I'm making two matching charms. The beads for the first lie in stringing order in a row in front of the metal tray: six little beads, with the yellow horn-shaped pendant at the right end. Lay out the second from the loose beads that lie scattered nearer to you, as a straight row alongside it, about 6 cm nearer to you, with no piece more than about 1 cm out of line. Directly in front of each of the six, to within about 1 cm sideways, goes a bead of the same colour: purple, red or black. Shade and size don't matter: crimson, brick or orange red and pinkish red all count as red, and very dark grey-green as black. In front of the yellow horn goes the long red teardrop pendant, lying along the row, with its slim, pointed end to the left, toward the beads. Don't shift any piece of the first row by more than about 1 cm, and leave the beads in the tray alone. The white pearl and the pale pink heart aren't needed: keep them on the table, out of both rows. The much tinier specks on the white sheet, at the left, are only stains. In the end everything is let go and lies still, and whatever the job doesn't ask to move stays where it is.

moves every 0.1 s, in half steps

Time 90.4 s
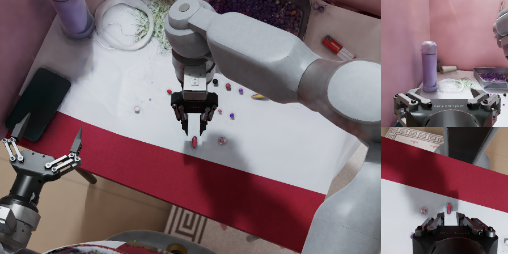C575 R501780323499592462400500501024e562668302 L436747325524522595597501476102e374688185

hold
hold
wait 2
R503514495500506500500
R503528489500510500500
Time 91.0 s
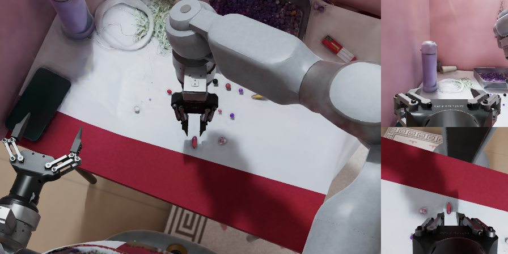C575 R502782322499593462400500504024e563669302 L436747325524522595597501476102e374688185

R502528485498506500500
R501518487e515532494
R499508494500500502482e515528494
R495504497500502502482
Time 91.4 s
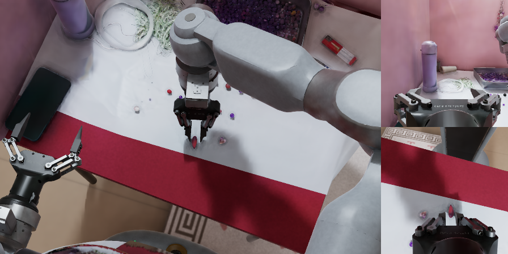C575 R502785321498592462400500505015e566674301 L436747325524522595597501476102e374688185

R496502499500500500488
hold
R498482499
R500462498
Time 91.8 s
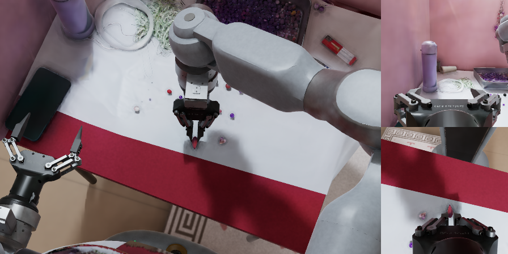C575 R502784320498592461400500505010e566673301 L436747325524522595597501476102e374688185

R499470502e509488496
R501488504e507500496
hold
hold
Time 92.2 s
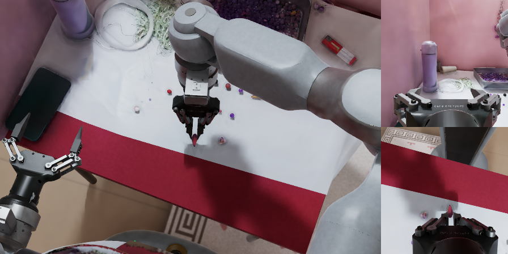C575 R502781321498592462400500505010e568672300 L436747325524522595597501476102e374688185

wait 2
R509496502498520500500
R520494505499538502500
R541496515500562502500
R550498519500580500500
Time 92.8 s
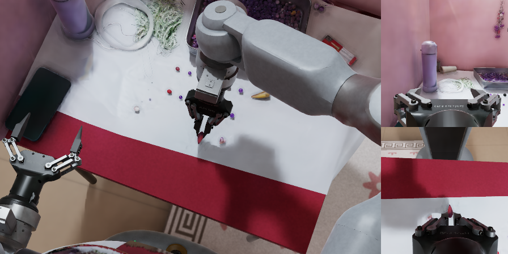C575 R506780322485592464408500538010e577672295 L436747325524522595597501476102e374688185

R556498519500588500500
R556500517500586500500
R555498513500586500500
R553498514500586500500
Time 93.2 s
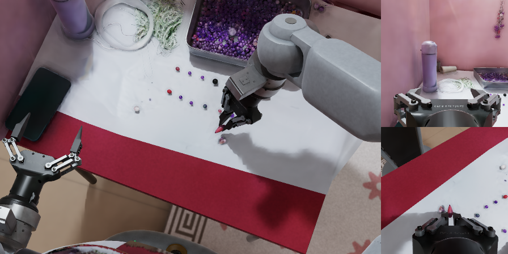C575 R517780327467592481449500586010e594672281 L436747325524522595597501476102e374688185

R555498513500586500500e580524408
R553498514500584500500e573532404
R546498511501586504500
R546500511500586502500
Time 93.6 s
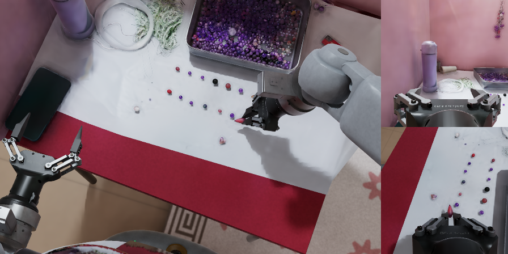C575 R529780331462592504511500599010e607676263 L436747325524522595597501476102e374688185

R538510505500566502500
R526518504500548502500
R510522500500524500500
R501520498e498490507
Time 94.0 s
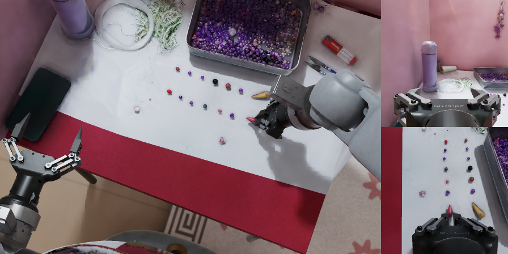C575 R534784331464592515539500592010e612681254 L436747325524522595597501476102e374688185

R498514500e494478518
R501510504
R501504506500500500515
R499502504500500500515
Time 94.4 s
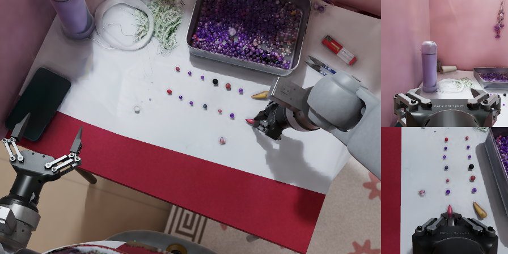C575 R534785331465592515539500592017e611678256 L436747325524522595597501476102e374688185

R499500502500500500512e496482509
Re498482509
R503500503
R501500504
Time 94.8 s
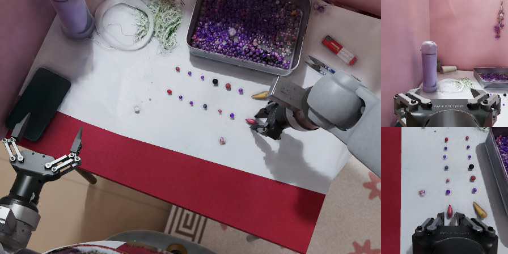C575 R534785331465592515539500592024e611677257 L436747325524522595597501476102e374688185

hold
hold
hold
hold
hold
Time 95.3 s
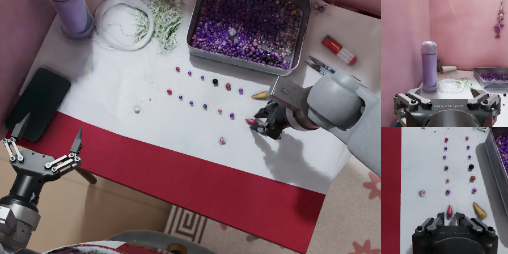C575 R533785331465592515539500592024e611676257 L436747325524522595597501476102e374688185

hold
R506482499
R513464495
R524450482502514501526
R534448469502530500526
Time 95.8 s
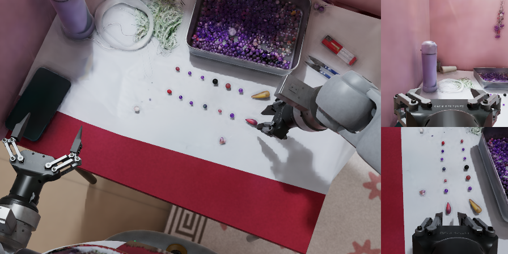C575 R537779330466592518546499589038e613672251 L436747325524522595597501476102e374688185

R548452443500550500519e529444407
R557456430500564502505e521410402
R559466432500552498500
R540468445500538498500
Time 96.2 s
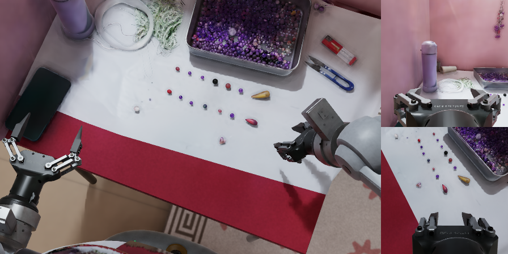C575 R548771319475592530576500565050e617662234 L436747325524522595597501476102e374688185

R516480471500520500500e502472465
R503492487
hold
hold
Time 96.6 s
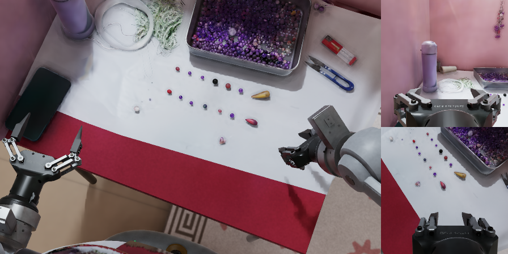C575 R550769316477592531580499560050e617659229 L436747325524522595597501476102e374688185

hold
hold
hold
hold
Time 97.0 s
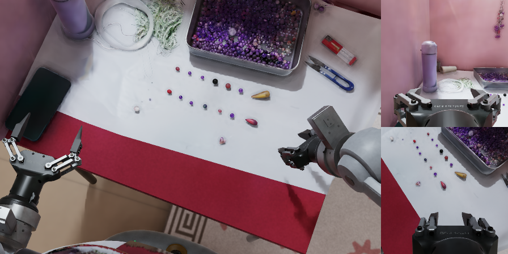C575 R549769316477592531580500560050e617659229 L436747325524522595597501476102e374688185

hold
hold
hold
hold
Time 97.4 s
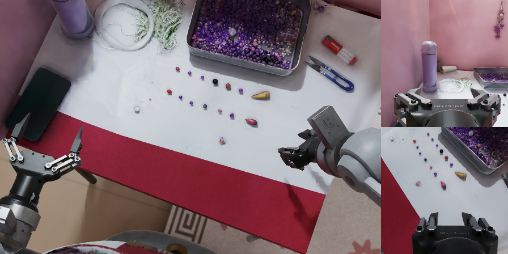C575 R549769316477592531580500560050e617659229 L436747325524522595597501476102e374688185

hold
hold
hold
hold
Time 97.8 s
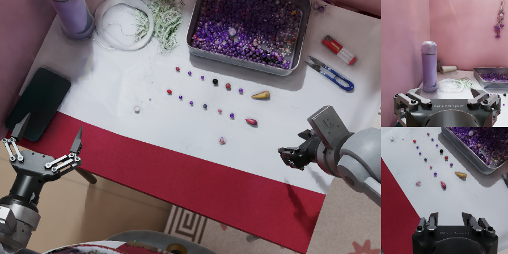C575 R549769316477592531580500560050e617659229 L436747325524522595597501476102e374688185

done
